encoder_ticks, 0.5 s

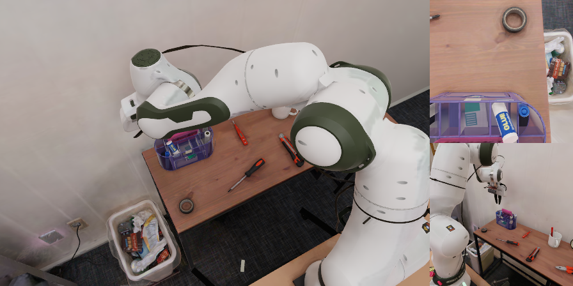R joints 0 24 25 -105 -14 130 -98, 605 250 208, 0 0 -100, 12 99 0, 26. Camera 41 357 1031, 47 -25 -85, -47 -88 0
2048,2327,2332,856,1889,3529,936,26

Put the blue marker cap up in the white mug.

2047,2346,2331,817,1865,3583,958,27
